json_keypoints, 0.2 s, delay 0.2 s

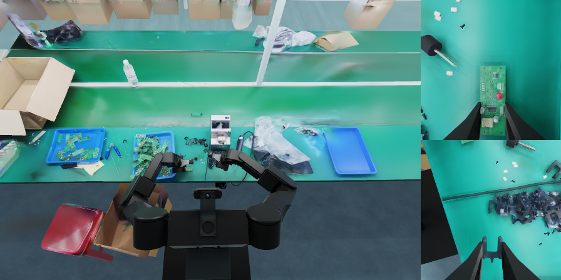R 402 -70 83, 10 35 -93, 96 -28 0, 20. L 407 137 16, 6 -39 -92, -100 -3 -5, 25. Camera -109 6 1281, 49 -2 -87, -1 -100 2
{"right": {"points": [389.3, -111.5, 194.7, 382.3, -64.4, 82.7, 421.0, -75.7, 82.8]}, "left": {"points": [400.6, 183.2, 126.8, 384.7, 136.3, 15.2, 429.7, 137.4, 17.4]}}

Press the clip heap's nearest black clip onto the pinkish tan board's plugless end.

{"right": {"points": [404.2, -122.0, 196.7, 390.2, -79.9, 83.9, 425.0, -82.5, 83.9]}, "left": {"points": [399.7, 176.7, 125.9, 388.7, 128.3, 15.3, 422.8, 129.1, 16.8]}}
